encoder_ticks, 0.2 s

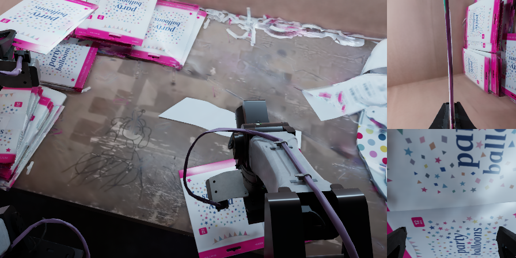R joints 18 87 44 -48 8 -95, 219 -186 42, 3 -15 -99, 93 38 -2, 79. L joints 30 52 39 -11 33 103, 313 304 269, 94 -8 -34, -33 4 -94, 4. Camera -78 -127 833, 46 12 -88, 25 -97 0
2250,3032,2544,1506,2144,972,79,2387,2640,2495,1927,2421,3224,4

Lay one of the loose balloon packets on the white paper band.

2268,3014,2508,1545,2211,938,80,2387,2643,2495,1922,2416,3224,0
